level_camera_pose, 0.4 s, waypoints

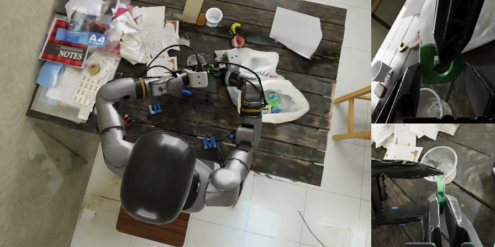R 99 702 308, -59 63 51, 80 39 45, 6. L 82 709 313, 80 38 46, 18 58 -80, 41. Camera 800, 0 99 16, 100 0 0
R525675327441563551580539545006 L521677328580538546518558420041

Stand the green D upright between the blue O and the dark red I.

R525676327441563551580539545000 L521677328580538546518558420057
